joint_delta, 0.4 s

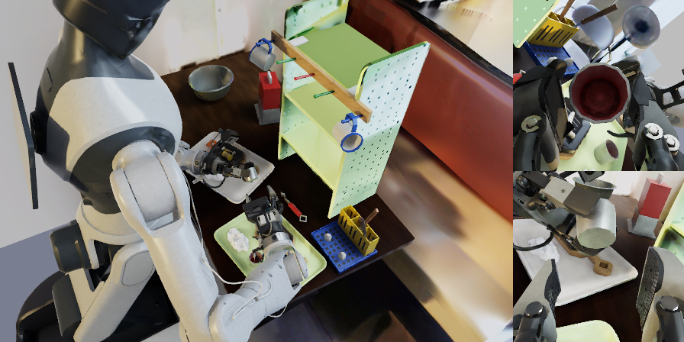R joints -80 -36 48 -87 -89 -31 -61, 295 -121 158, 18 97 15, 95 -21 24, 61. L joints 102 -77 -56 -99 46 -28 8, 304 -51 167, 64 -75 13, -58 -36 73, 44. Camera -40 -735 1077, 31 57 -76, 88 -47 0

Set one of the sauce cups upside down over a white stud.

R511484493508472518496499 L500500500500500500500456
